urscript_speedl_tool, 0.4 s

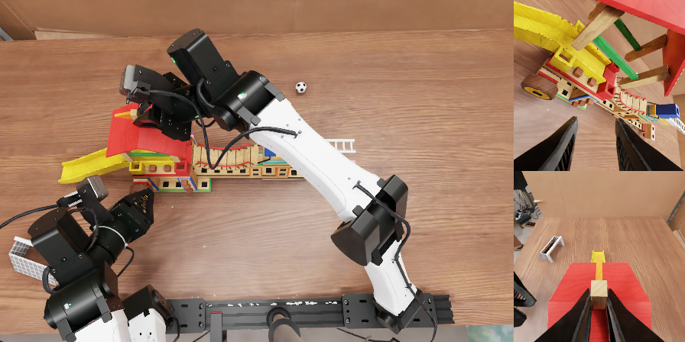R -210 574 306, -87 50 2, 1 -1 100, 11. L -223 664 184, 25 55 80, 73 -65 22, 37. Camera 872, -1 94 34, 100 1 0

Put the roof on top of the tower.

speedl(in_tool([-0.024, 0.000, 0.005, 0.01, 0.03, -0.02]), a=5) # right
rq_move(255) # right
speedl(in_tool([0.000, 0.000, 0.000, 0.00, 0.00, 0.00]), a=5) # left
rq_move(151) # left
